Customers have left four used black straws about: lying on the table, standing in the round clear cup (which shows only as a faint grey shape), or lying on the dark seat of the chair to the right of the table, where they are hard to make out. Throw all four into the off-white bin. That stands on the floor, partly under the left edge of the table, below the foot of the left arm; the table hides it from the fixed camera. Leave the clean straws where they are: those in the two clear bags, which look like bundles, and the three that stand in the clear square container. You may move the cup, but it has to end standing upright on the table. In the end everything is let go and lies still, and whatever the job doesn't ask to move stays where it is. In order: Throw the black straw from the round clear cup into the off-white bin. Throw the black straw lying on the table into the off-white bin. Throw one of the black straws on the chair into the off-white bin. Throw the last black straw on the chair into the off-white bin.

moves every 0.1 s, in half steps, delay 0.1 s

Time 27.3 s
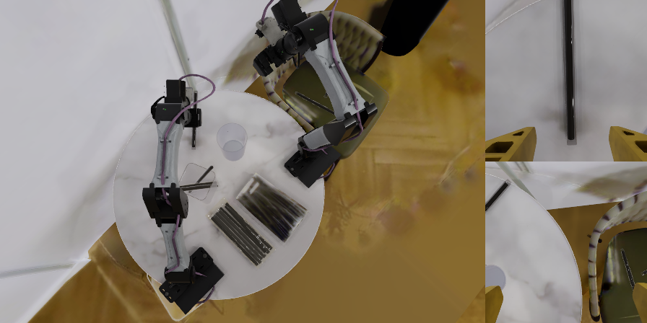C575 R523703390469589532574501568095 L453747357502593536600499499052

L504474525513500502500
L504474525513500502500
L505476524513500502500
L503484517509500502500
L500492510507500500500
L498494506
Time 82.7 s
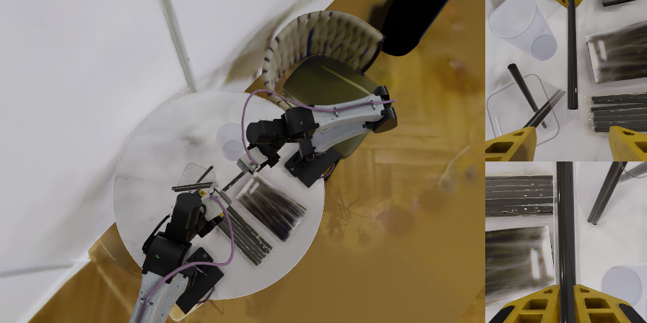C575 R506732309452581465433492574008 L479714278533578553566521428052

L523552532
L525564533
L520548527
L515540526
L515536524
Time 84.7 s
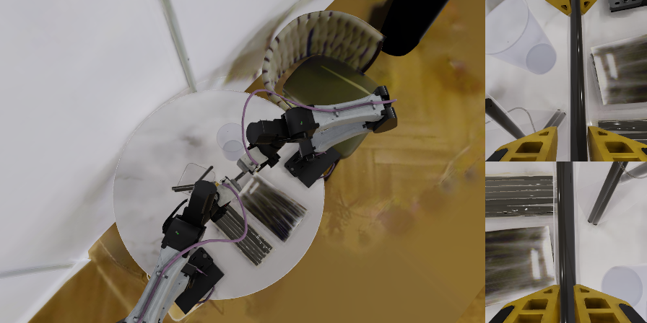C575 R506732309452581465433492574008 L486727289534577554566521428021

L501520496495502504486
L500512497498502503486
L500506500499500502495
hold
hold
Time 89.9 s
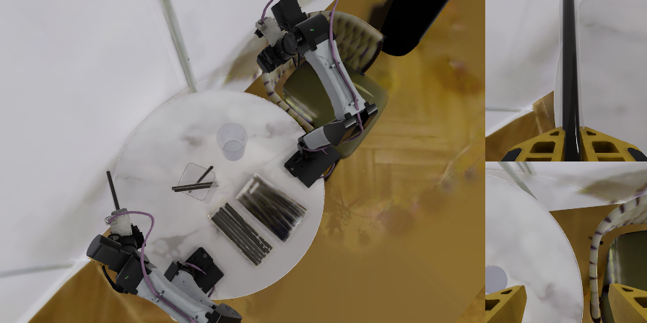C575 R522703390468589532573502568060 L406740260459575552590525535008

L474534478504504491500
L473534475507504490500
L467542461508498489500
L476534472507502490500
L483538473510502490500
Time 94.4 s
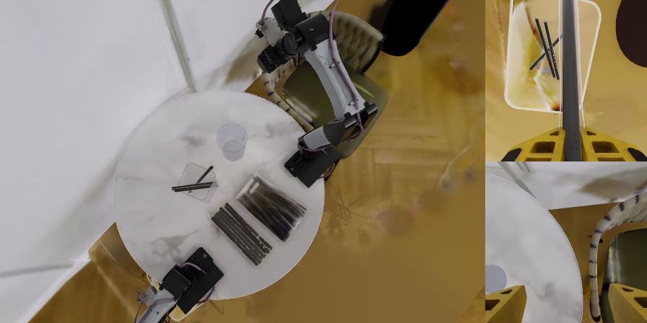C575 R523703390468589532573502568060 L423841189499597523567483573008

L525550483482504497500
L524552488484504498500
L523536499492502497500
L520530500492504497500
L513528500493504500500
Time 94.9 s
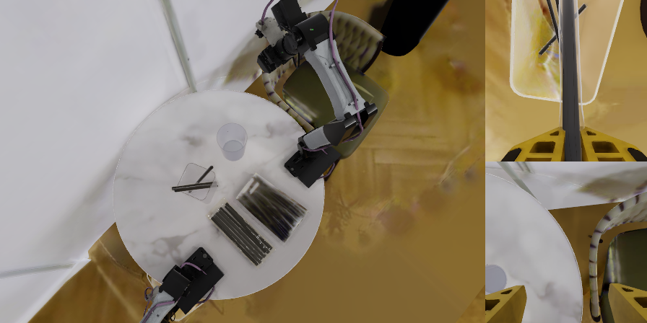C575 R523703390468589532573502568060 L426850184499599510568493573008

L516530505494506498500
L519528511497504498500
L517524510498504496500
L516522509498504496500
L514522511498504496500
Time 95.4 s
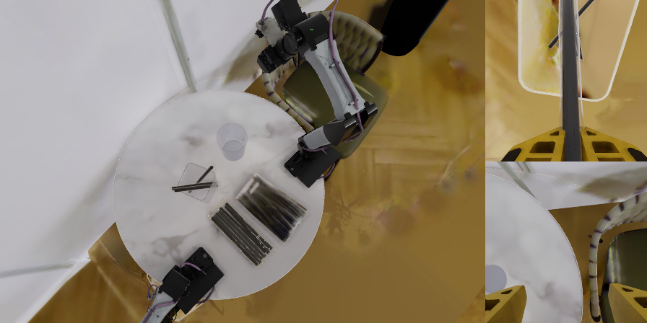C575 R523703390468589532573502568060 L426854182498600502570500571008

L516522515500504497500
L517518517
L516512519505502496500
L515508521508500496500
L515506524508500496500
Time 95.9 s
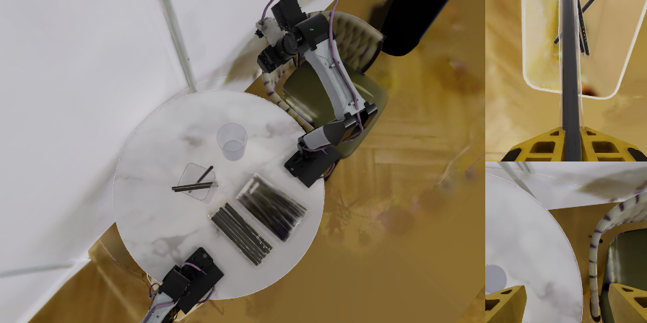C575 R523703390468589532573502568060 L426857180497600498571504570008

L517506525509500494500
L517506525509500494500
L517506525509500494500
L515504521508500496500
L509502514505500496500
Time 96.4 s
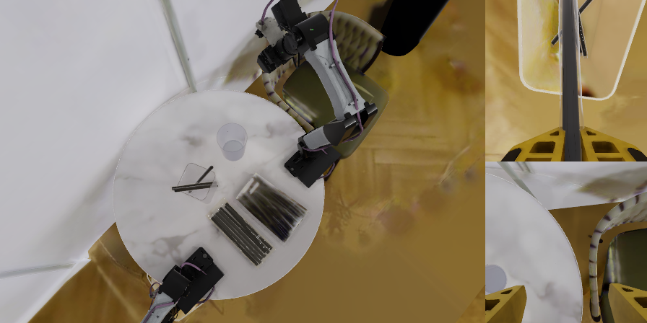C575 R523703390468589532573502568060 L427857182498600499571502570008

L505500506
L502500504
hold
hold
hold
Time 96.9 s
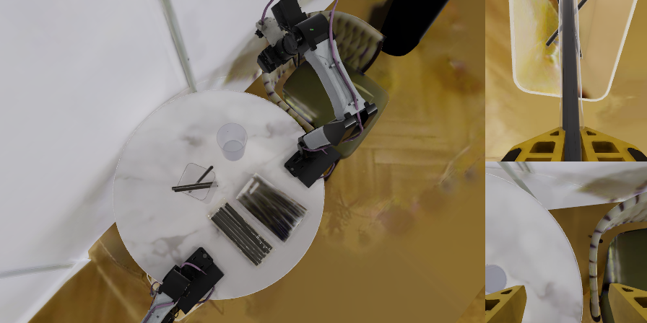C575 R523703390468589532573502568060 L428857183500600501571500570008

L500500500500500500533
L500500500500500500533
L500500500500500500518
hold
hold
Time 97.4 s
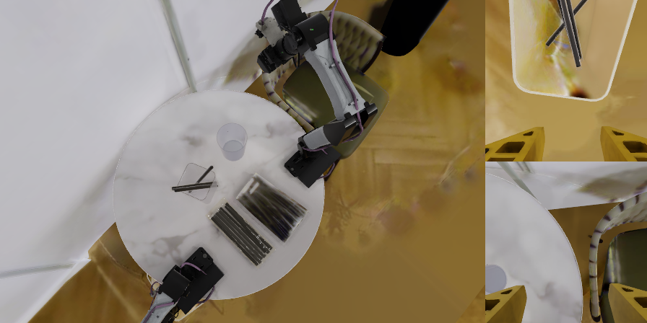C575 R523703390468589532573502568060 L428857183500600501571500570040

hold
L485460486512500511516
L469420475523500522516
L453382460532500534523
L435366447533502542515
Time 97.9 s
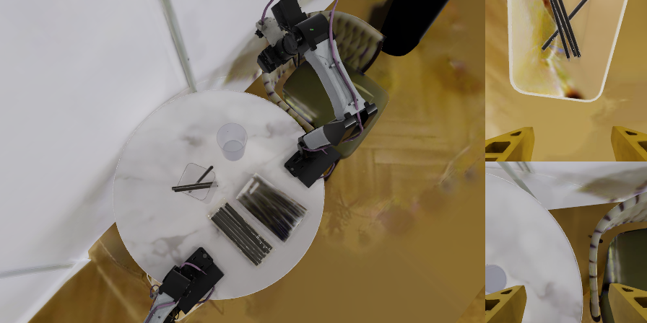C575 R523703390468589532573502568060 L428852182497600508570497571059

L449406475528506533508
L470450513525508521500
L489482539522506511500
L495490534517504507500
L491492516510502507500
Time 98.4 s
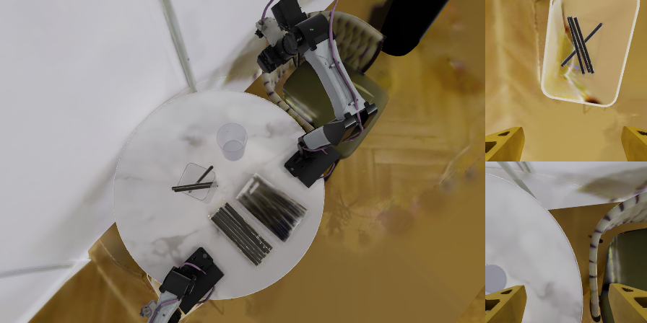C575 R523703390468589532573502568060 L422839175483597517570500571070

L488492506505502506500
L489494504504502505500
L493494500
L494496495
L496496492
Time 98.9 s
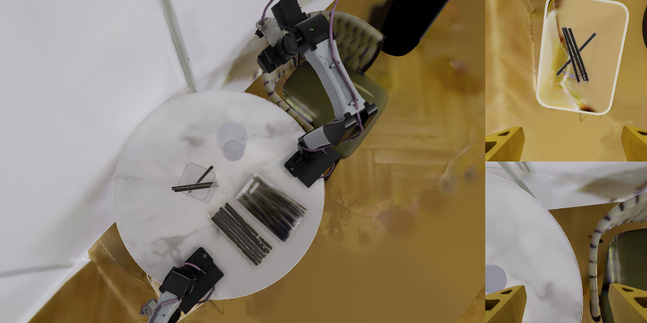C575 R523703390468589532573502568060 L421838178481596522571498570070

L498498493
L499498494
L498498493
L498498493
L498498493
L499498494
L499498494
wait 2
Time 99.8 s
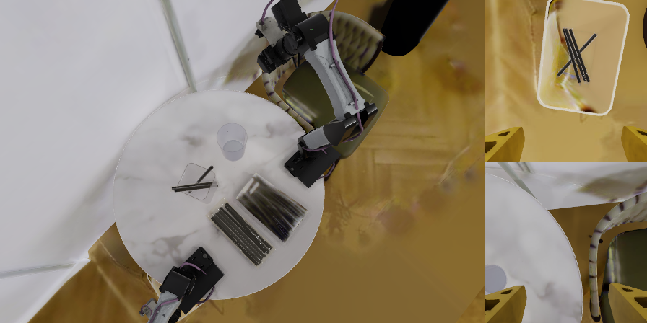C575 R523703390468589532573502568060 L421838178481596522571498570070

hold
hold
hold
hold
hold
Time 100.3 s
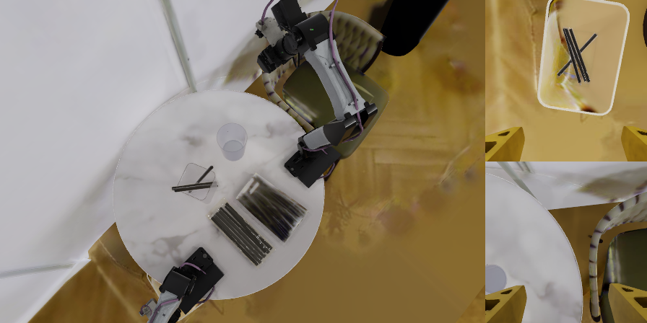C575 R523703390468589532573502568060 L421838178481596522571498570070

hold
hold
hold
hold
hold
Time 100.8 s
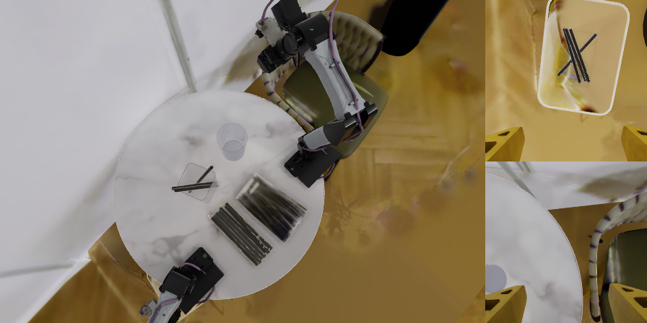C575 R523703390468589532573502568060 L421838178481596522571498570070

hold
hold
hold
hold
hold
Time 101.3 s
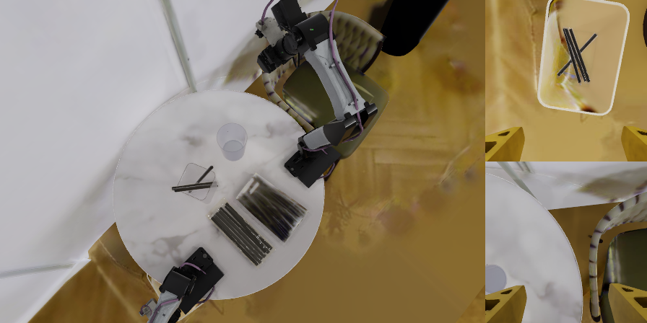C575 R523703390468589532573502568060 L421838178481596522571498570070

done
